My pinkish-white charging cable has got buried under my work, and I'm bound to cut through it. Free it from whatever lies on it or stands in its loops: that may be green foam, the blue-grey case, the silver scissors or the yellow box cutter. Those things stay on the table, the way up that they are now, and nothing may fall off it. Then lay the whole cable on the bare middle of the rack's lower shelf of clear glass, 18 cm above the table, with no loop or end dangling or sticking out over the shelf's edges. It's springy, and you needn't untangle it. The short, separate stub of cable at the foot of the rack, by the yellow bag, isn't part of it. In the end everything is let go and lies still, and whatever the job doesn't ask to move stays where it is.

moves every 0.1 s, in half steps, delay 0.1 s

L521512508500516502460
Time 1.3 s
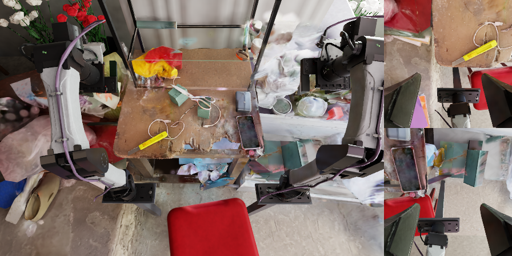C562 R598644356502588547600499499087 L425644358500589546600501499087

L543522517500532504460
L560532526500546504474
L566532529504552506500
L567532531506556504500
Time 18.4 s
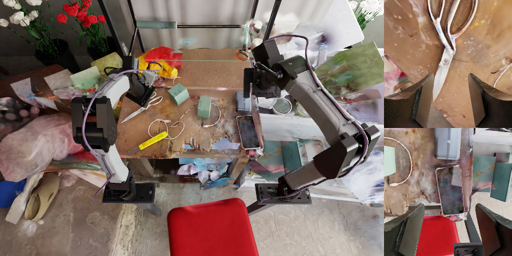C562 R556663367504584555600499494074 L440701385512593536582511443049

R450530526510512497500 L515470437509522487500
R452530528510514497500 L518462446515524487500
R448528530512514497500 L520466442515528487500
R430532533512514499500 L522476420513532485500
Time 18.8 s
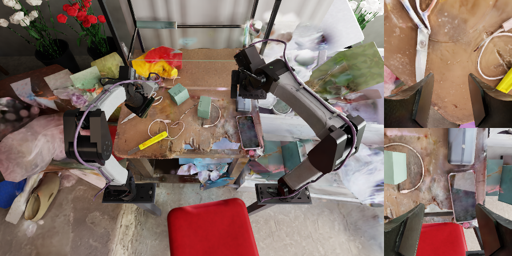C562 R546668370506582557600499492074 L442701372520592533576507435049

R448522528510512499500 L518470446513524487500
R446514532514514501500 L518472450515526485500
R441504539518514503500 L520478444513528485500
R425510542518512503500 L520486424511532483500
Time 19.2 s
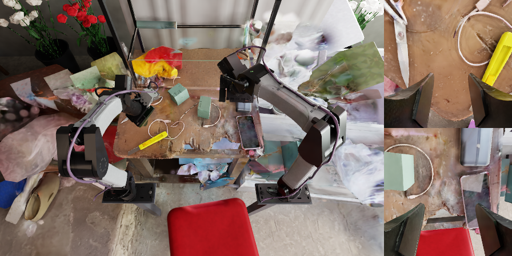C562 R537675372508582557599497489074 L444701362529590533568505427049

R442508532514510501500 L520480446511526485500
R446514532514512501500 L520494446509524487500
R442514534516514501500 L522510442507522489500
R431516537516512501500 L521522432507520489500
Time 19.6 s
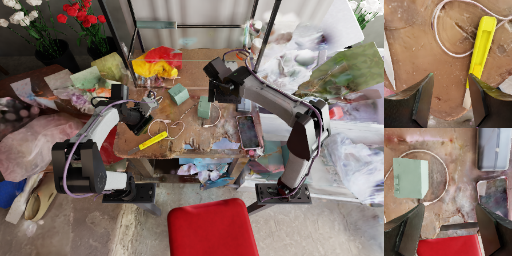C562 R527680376509580559599498487074 L445702353537588531560503420049

R444514530514510501500 L518508452511516489500
R456514527512510499500 L515492483513510491500
R468510526512510501500 L510482505514508493500
R466508527512510501500 L509480511514504493500
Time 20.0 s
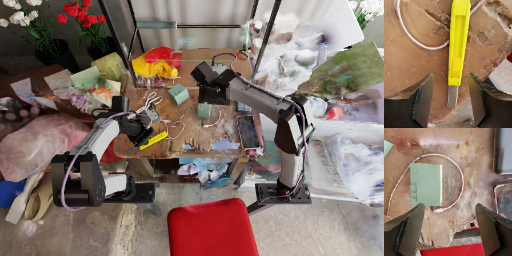C562 R519685379511579561599498485074 L447706344540587527555501416049

R469510520512508499500 L507480510512504495500
R471508518510506499500 L507482508512504495500
R475504518510506499500 L507482508512504495500
R479500518510506499500 L507484508510502495500
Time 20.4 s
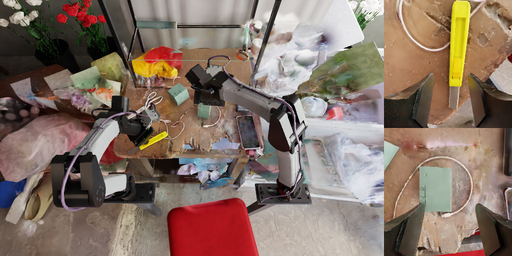C562 R515688380511578562599498484074 L447705345541586529554502416049

R481500517510506499500 L504490504506502496500
R481502515510506499500 L502496500
R481502515508506499500
R485500513508506499500
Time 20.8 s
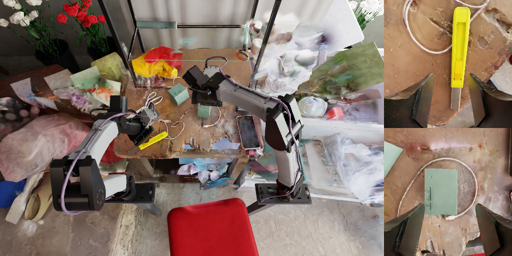C562 R512690381511577563599499483074 L447704345544584531553504415049

R489496513508504499500
R493494511508504497500
R495492510508504497500
R495492510508504497500
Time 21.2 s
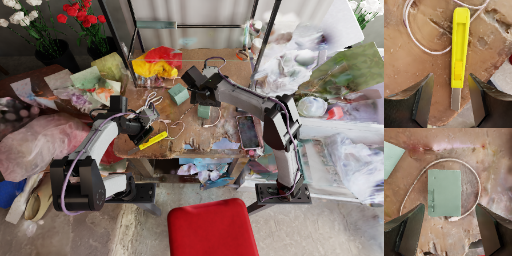C562 R511690382511577563599499483074 L448704345544584532553504415049

R495494508506504498500
R496496506506504498500
R498498504
hold
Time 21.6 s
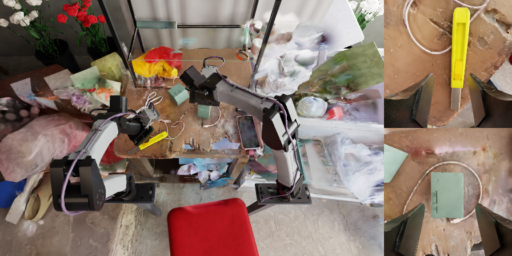C562 R510689383513575565598499482074 L448704345544584531553504415049

hold
hold
hold
hold
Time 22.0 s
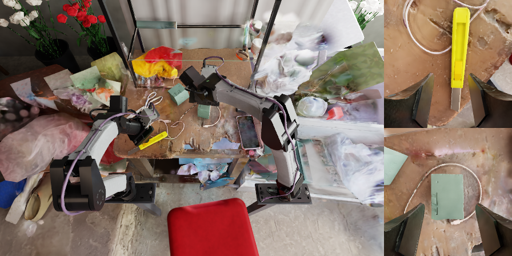C562 R510689383514574566598499481074 L448704345544584531553504415049

R497524508 L512512495492502503500
R493542517 L522520494488506505500
R491546519 L522524494486506505500
R495548516 L512532497488502505500
R499540512 L500532504494498504500
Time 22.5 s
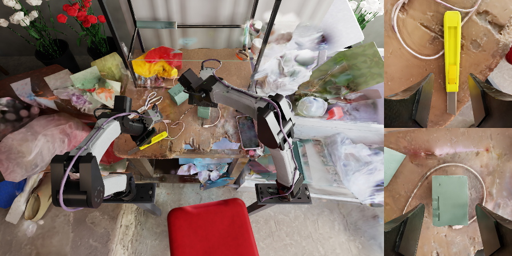C562 R509694384514575565598498481074 L450706344545585526549501413049

R502538506 L498532506498496504500
R506542502 L498530506
R506542502 L499526510
R506538502 L499522512
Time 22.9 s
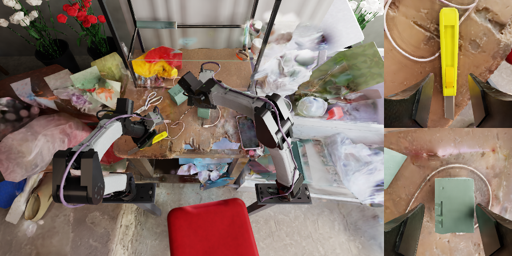C562 R508698385513574566598500481074 L451709343545586525550499413049

R508538501 L499522510
R510538499 L497522508
R510540499 L497524508
R510534499 L499520508
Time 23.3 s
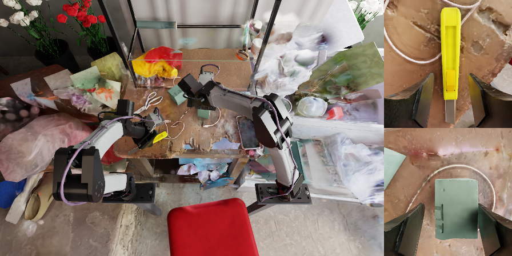C562 R508701385513574566598500481074 L451712344545586525550500413049

R510528499 L499514508
R510522497 L499510508
R512520497 L498508506
R512520497 L498510504
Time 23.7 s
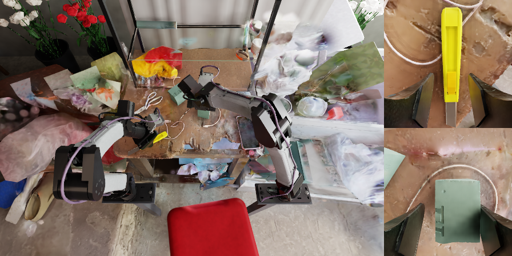C562 R508702386513574566598500481074 L451713344545586526550500413049

R514520497 L498510504
R510516495 L498508502
R506508500 L498504502
hold
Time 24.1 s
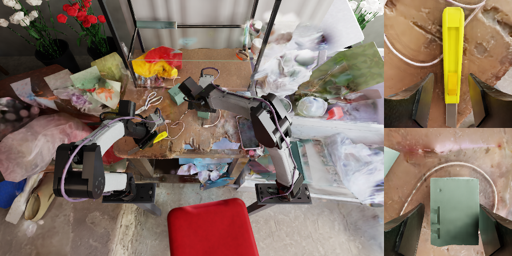C562 R509705385514574566598499481074 L450714344544586525550500414049

hold
R502500502498500500495 L500500500500500500495
R502500500498500500495 L500500500500502500495
R500500500498500500490 L500500500500502500490
